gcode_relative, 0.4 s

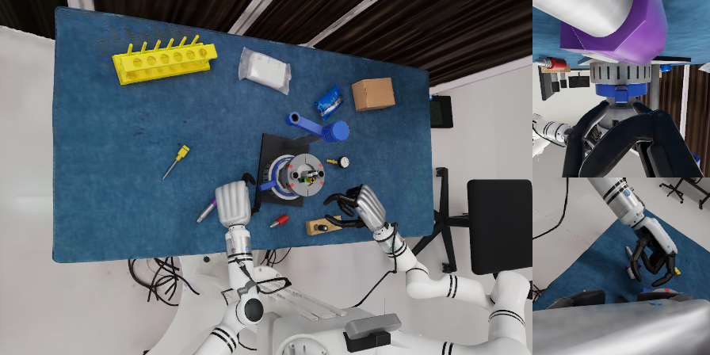R 319 -23 175, -15 86 -49, 83 38 41, 31, tips -11 96 120, -29 121 146, -26 72 85, -38 80 64, -56 81 57. L 372 125 68, 32 -91 -26, 94 33 2, 29, tips 24 95 112, 48 124 136, 41 79 83, 54 82 67, 68 86 54. Camera 345 507 967, 6 -42 -91, -1 -91 42

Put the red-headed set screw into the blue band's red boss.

T1 G91 G1 X-33.3 Y24.4 Z-71.3 A-13.7 B-2.7 C1.4 S37.2
T2 G91 G1 X0.0 Y0.0 Z0.0 A0.0 B0.0 C0.0 S35.1
